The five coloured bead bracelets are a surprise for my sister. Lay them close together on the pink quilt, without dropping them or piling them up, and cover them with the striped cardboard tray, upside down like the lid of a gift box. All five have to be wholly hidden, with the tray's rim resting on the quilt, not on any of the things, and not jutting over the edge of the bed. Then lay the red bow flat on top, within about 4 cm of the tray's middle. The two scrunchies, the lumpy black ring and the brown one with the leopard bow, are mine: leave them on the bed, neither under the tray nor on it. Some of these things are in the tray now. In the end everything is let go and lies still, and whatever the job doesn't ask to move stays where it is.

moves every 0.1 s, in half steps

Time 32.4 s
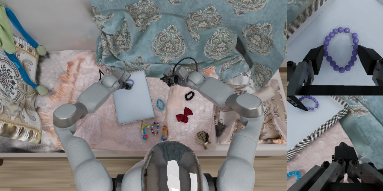C566 R520835430441571540553497585000e607732336 L472851427529588538583497444057e415741328

L503432500
L506416502
L509428502e478452503
L508446499e485456506
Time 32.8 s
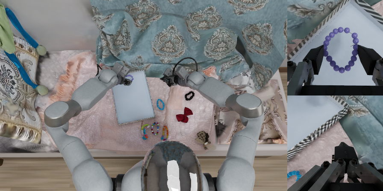C566 R520835430441571540553497585000e607732336 L472837427529587539583497444057e410733328

L502474497
L500494497
L501502496
hold
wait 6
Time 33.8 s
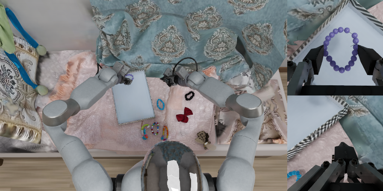C566 R520835430441571540553497585000e607732336 L472834427529587539582497443057e409731328

L517500480498496499490
L537500460498490499490
L572502434498488499490
L590500417498486499490e499514494
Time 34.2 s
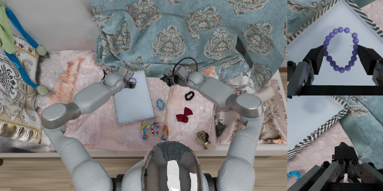C566 R520835430441571540553497585000e607732336 L477835421525588541587498451057e408733326

L601498406500484497490e507514500
L600496407501484498490
L606498402500484497490
L604498405500484497490
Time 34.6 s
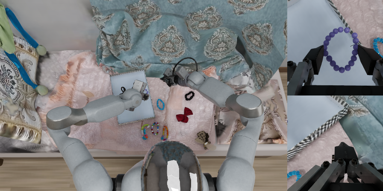C566 R520835430441571540553497585000e607732336 L498835400518588544594498466057e412740326

L602498407500484497490
L600498407500482497490
L597498408500482497490
L597500408500482497490
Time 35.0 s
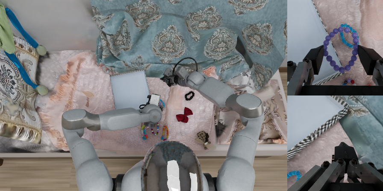C566 R520835430441571540553497585000e607732336 L516835381511588547598498480057e424751328

L580526423500484497490
L566550435498486496490
L527576468497492500490
L506584492
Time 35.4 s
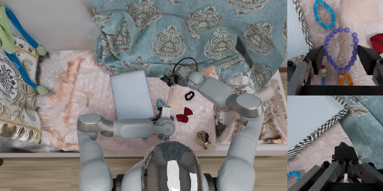C566 R520835430441571540553497585000e607732336 L528846370510588546599495487057e436761326

L490570507e512532477
L496550502e511528478
L502524501500498500514
L499506504500498500514
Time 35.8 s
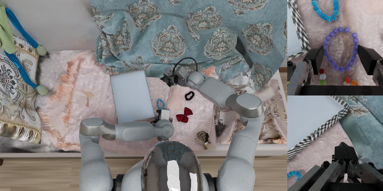C566 R520835430441571540553497585000e607732336 L527854370509588546599497488061e437765323

L501500506501498498512
hold
hold
hold
hold
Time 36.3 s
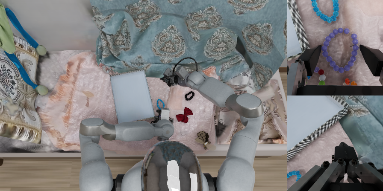C566 R520835430441571540553497585000e607732336 L527854371509588547599496488069e437765323

hold
hold
L500472500
L500446500
L488416513503506500500
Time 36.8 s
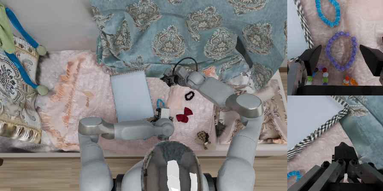C566 R520835430441571540553497585000e607732336 L526848371509588547599496488069e434763324

L469402522504508498500
L432436544507510498488
L411476556508516496488
L388500559508516499482e395464454
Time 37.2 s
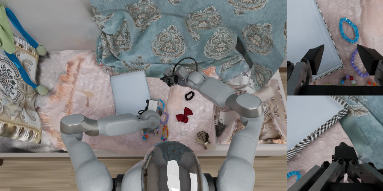C566 R520835430441571540553497585000e607732336 L511838381515585550598495479058e418753322

L391498559508516499488e407468448
L394500555508514496483
L390500560510514497488
L386502562508514499484
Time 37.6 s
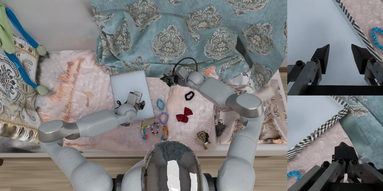C566 R520835430441571540553497585000e607732336 L489838393524581553594494467039e401745312

L386504562507514500489
L381504566507514500484
L381506566508514499489e468480466
R480504510 L377506568508512499484e476490469
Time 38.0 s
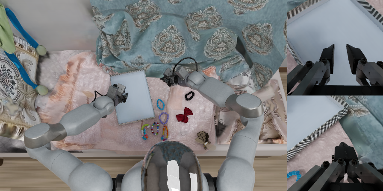C566 R520835430441571540553497585000e607732336 L470838405532578554589494456024e393738306

R460508520 L379506565508510499489
R435514526498502499500 L382504567508510499487
R429516534 L384504565507510500492
R439512532 L402504551506506502489
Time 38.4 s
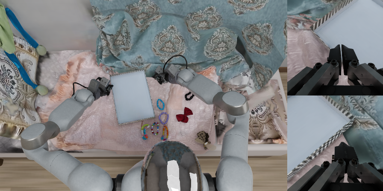C566 R505838435442571539553497585000e594736340 L446838418539573555584495446003e391736305

R460510527 L427504538504504501494
R490508517 L467502518e506510502
R500504507e494512495 L484500508e502508497
R506504502e502510494
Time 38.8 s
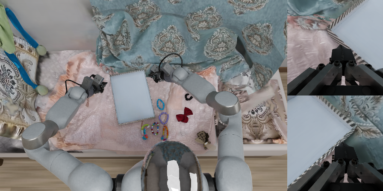C566 R501839438442571539553496585000e587738341 L439839422540572556583496445000e392737305

R504502501
R506502502
R506502502
R507502500
R506502499
R504502501
R504502501
R504502501
R504502501
R504502501
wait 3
R501524498 L503524502
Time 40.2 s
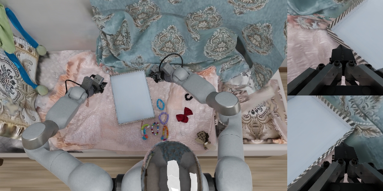C566 R502839438442571540554497584000e586739341 L439839422540572556583496445000e392738306

R498548499 L506548505
R492560494 L510560503
R490558497 L509558504500500503500
R486536499 L515536506
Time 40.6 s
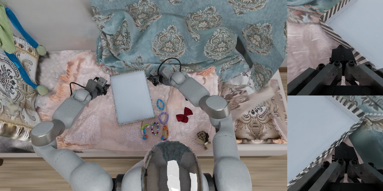C566 R499850437442571539553497584000e579745339 L443850423540573556583496444000e397743309

R480516497 L522516507
R486502499 L514502505
R487500498 L512500501
R486500495 L512498501
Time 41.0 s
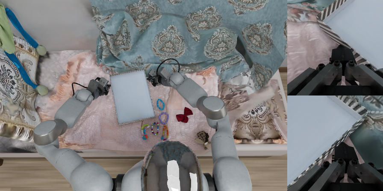C566 R499851438443572540554496584000e576746339 L444851424539573556584497445000e399744310

R488500493 L510498500
R488500493 L510498500
R488500493 L512498501
R488500493 L512498501
R488500493 L510498500e501508496
R488500493 L511498498e501508496
R488498493 L512498501
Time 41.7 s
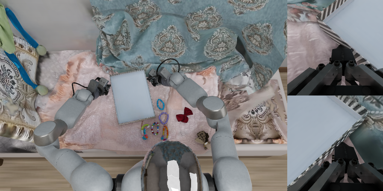C566 R499851438443572540555496584000e576746339 L444851424539573556584497445000e399745310

R489498494 L510498500
R489500494 L511498498
R489500494 L513498500
R489498494 L513498500
R489476492 L512476497
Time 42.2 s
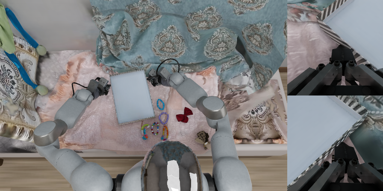C566 R498851437443572540554496584000e577745339 L443851423539573556584497445000e398744309

R490454487 L515452494
R488422489 L521420496
R490406487 L526404495
R488398483 L530398490
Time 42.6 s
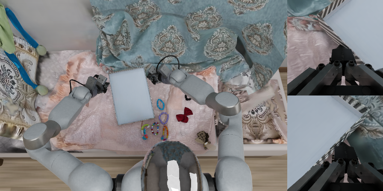C566 R499837435444572540555496584000e589738341 L443837422538574556584498446000e392738305

R486398479e564464495 L532398487
R484398475e560470490 L535398484504504495500e472476464
R482396471 L537398480504504495500e475478464
R484396465 L539402472
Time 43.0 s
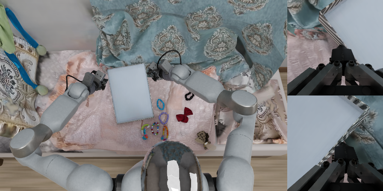C566 R499819431444573540555496583000e602730339 L444819418537574556585498447000e385731297

R486396462 L540400467502504497500
R490396463505498506500 L548398473510506497500
R496396465512498507500 L552398477514508498500
R508402466520500507500 L564406481521510498500
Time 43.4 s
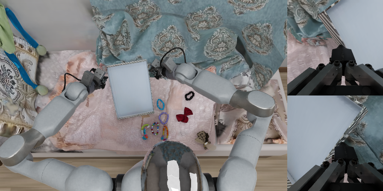C566 R503800426444569546557491582000e614723335 L447800414536570561584503446000e381725291

R516404469527500508500 L570404490528512499500
R520414473531500508500 L578416493532514501500
R524422475533502510500 L580424500536514502500
R531440476534504508500 L587442498536514499500
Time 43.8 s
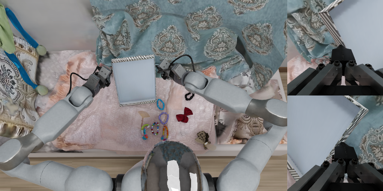C566 R512784425445554564561474575000e627721325 L456785415537555575581520445000e380724288

R533452472534504508500 L590456497534516501500
R540472470532504507500 L595476496533518500500
R546484472534504505500 L601484498532518497500e519544522
R547500468532506504500 L602500494531518498500e524554525
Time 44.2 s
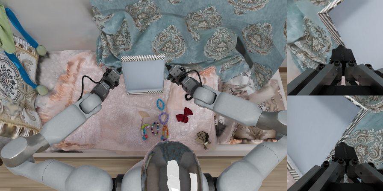C566 R526779423449534579567457561000e636724314 L470780418542536583575537445000e382730290

R544506465531506506500e526534449 L596504495534518498500
R532518451531502506500e518540453 L584514481534516498500
R526524445534502505500 L579526464532514497500
R508532433528500503500 L558536443524512498500
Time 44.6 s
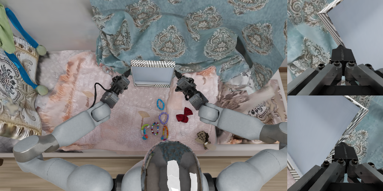C566 R537782415454512588570444544000e640730305 L481784415547515587571551452000e386739293

R492540427519496502500 L540540430520510497500
R482530437513494502500 L531530436515508496500
R484526438509496502500 L530532433507506498500
R484526431506496502500 L531530426504506498500
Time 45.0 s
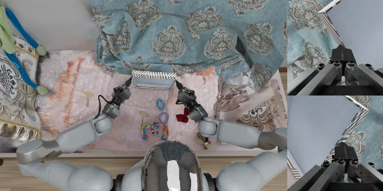C566 R538787403454502589571440538000e640735301 L481789405547505588571557459000e387743290

R484528435e502524474 L532532424500508497500e498518469
R486530432e506520469 L533534420495510496500e495512466
R488528429496498499500 L538532406492512497500e492504464
R493522440 L537530410491510496500
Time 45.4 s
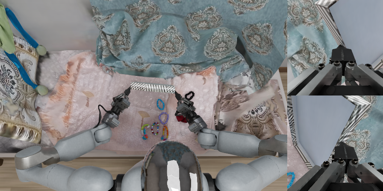C566 R536793390453503588570441540000e642738296 L480794396547506588571556458000e385743284

R491524438492498501500 L539526404490510497500e490496467
R498528436487498500500 L539542394482510497500
R485522436486496502500 L528518429488506496500
R484520438483496502500 L525518434484506495500
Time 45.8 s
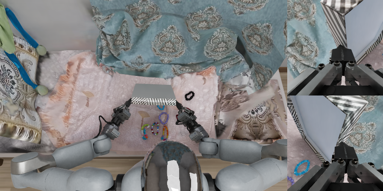C566 R537799380454511588570444544000e644737292 L481801381548514586571552452000e383741278

R485526434480496503500e513498470 L524526428479506494500
R486526439483496502500e510500470 L525524436482506497500
R486528445480498503500 L527528438481506496500
R488534443476498502500 L525532434476506495500
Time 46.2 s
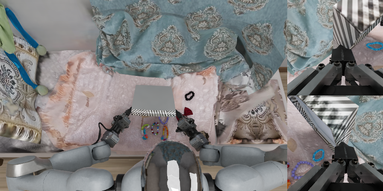C566 R537807369454524586570451551000e645737288 L481809370549526583571544445000e381738275

R484528448480496503500 L526530439478506496500
R483534450479496504500 L525530446478504496500
R487544448475496504500 L525538444475504496500
R488536453479496502500 L527532448479506494500e499502484
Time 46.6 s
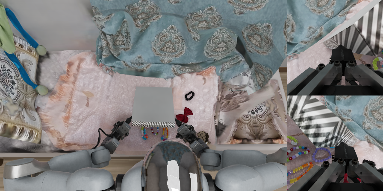C566 R537817360454537581571461559000e646736286 L481818360548540578571535438000e380736273

R487538458479496502500 L526534452479506494500e501506486
R484546455475496504500 L520544453476504495500
R486540462480498503500e500510487 L521536458479504494500
R488542466482498504500e497514488 L520542463481504496500
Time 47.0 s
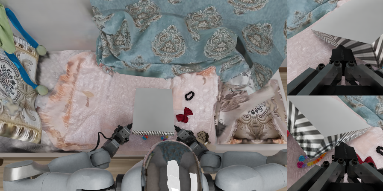C566 R537827352454549574571470564000e646737284 L481828353549551571571524434000e380737271

R488554466478498503500 L519552462478504496500
R486544475483496502500 L520546467481504496500
R486544482488496503500 L518546476487504498500
R489548484490498503500 L521548478490504497500
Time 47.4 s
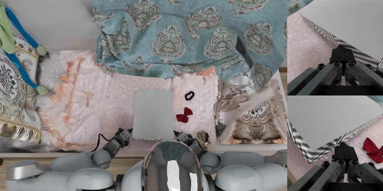C566 R537839347453558567570479568000e645739284 L481839348549559564571516431000e381740272

R490540487493498502500 L520540480491504496500
R487530490 L519530484495502496500
R486526492498498503500 L520526487e510526493
R488522493e490522493 L521522486498504496500e510524493
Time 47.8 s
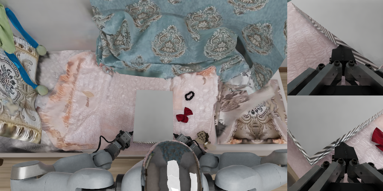C566 R538846346453560565570481568000e643743285 L481847346548562562571514431000e383744272

R484516495e493518492 L518516489496504495500
R484510498 L520510493499502494500
R486506499 L522508494
R486506499 L523506492
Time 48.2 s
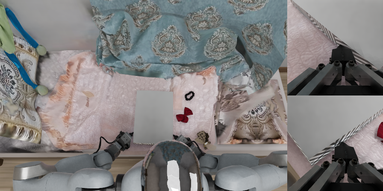C566 R538850345453560565570481568000e642745284 L481850346549562562571513431000e384746272

R484506498 L522506491
R484506498 L523508490
R484502498 L524504488499504494500
R484496498 L523498490
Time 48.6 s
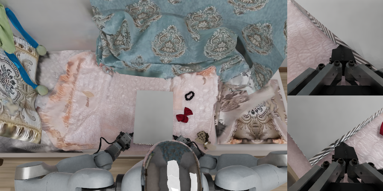C566 R538852345453560565571481568000e641747284 L481852346549562562571513431000e385747272

R484494498 L523496490
R487494498 L523496490
R487494498 L523496490
R487494498 L523496490
R487494498 L523496490
R487494498 L523496490
R487494498 L523496490
R487494498 L523496490
R487494498 L523496490
R487494498 L523496490
R487494498 L523496490
R507492498 L503494490
R528488496 L483492490
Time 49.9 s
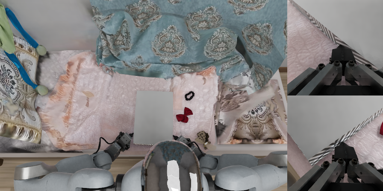C566 R538851344451559564570483569000e642745284 L481852345551561561570512430000e384746272

R534454498500500500500 L474458495
R538424503 L472430501
R528424523496524502514 L478404506501500498515
R526444542491544506509 L473398502501500498515
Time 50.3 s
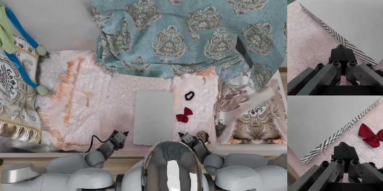C566 R546840347459561568578485560005e647738281 L473838345550562560570512430006e379733268

R516470542490546507513 L469416502501500498532
R515488544489548504507e481546496 L470436503501502498524
R516500545489548504513e471558498 L470448503501502498532
R515500546491548506510 L468452506503500500521
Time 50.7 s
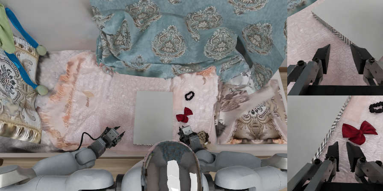C566 R550838356482566573595493530019e642747281 L466826345551562560570512429043e375719264

R520502547489550504514 L478464503501500498521
R520504547489550504510 L486472502501500498512
R520502550492550504514 L493484502501500498507
R521504548492550504509 L500492503
